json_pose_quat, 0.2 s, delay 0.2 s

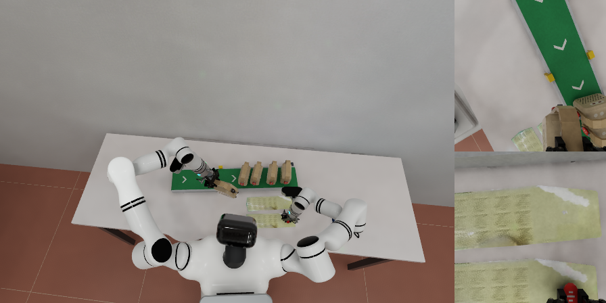R 245 -281 24, 0 0 -100, -2 -100 0, 17. L 338 81 304, 6 -28 -96, 89 -43 18, 22. Camera -120 2 1398, 49 2 -87, 1 -100 -2
{"right": {"position": [0.245, -0.281, 0.024], "rotation": [0.000, -1.000, 0.010, 0.000], "gripper": 0.017}, "left": {"position": [0.338, 0.081, 0.304], "rotation": [0.135, 0.843, 0.518, -0.050], "gripper": 0.022}}

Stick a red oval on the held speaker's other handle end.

{"right": {"position": [0.251, -0.271, 0.071], "rotation": [0.053, -0.997, -0.055, -0.026], "gripper": 0.010}, "left": {"position": [0.338, 0.079, 0.304], "rotation": [0.123, 0.841, 0.525, -0.046], "gripper": 0.000}}
